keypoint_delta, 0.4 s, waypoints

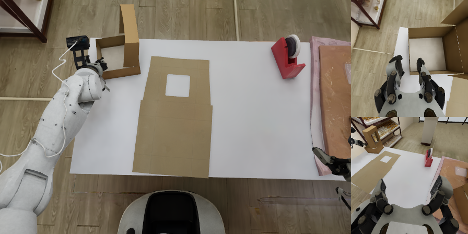R 430 611 116, -35 26 90, 93 3 35, 120. L -310 786 453, -13 64 76, 99 0 17, 36. Camera 881, 0 96 28, 100 0 0

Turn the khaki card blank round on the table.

L504496479506500500497500499
